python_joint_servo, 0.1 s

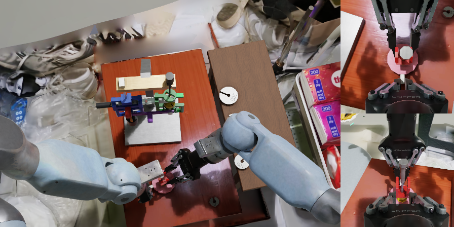R joints -40 57 -19 79 -5 1 -64, 319 -7 44, -19 68 -71, 96 27 -1, 26. L joints -21 -72 113 -99 -88 23 -18, 306 43 13, 6 -19 -98, -97 -26 -1, 10. Camera 108 6 1352, 30 -4 -95, -13 -99 0
right.servo_j([-0.695, 1.002, -0.330, 1.387, -0.081, 0.011, -1.110])
right.gripper.move(0.026)
left.servo_j([-0.367, -1.249, 1.965, -1.725, -1.530, 0.409, -0.308])
left.gripper.move(0.010)

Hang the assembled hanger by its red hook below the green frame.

right.gripper.move(0.000)
left.servo_j([-0.367, -1.247, 1.966, -1.722, -1.525, 0.401, -0.299])
left.gripper.move(0.023)
